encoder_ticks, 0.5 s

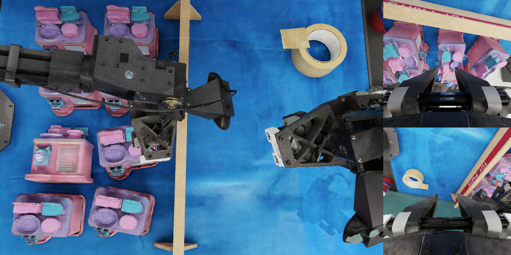R joints 21 -9 2 -17 99 -91, -50 -168 299, 28 9 -96, -34 94 -1, 36. L joints -2 20 -10 -4 96 -12, -29 77 161, -6 29 -96, -98 -18 1, 31. Camera -157 1 756, 21 -3 -98, 1 -100 3
2290,1940,2071,1851,3169,1011,36,2027,2277,1935,2003,3144,1910,31

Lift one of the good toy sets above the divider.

2290,1940,2064,1851,3175,1011,35,2036,2267,2025,2006,3064,1924,30
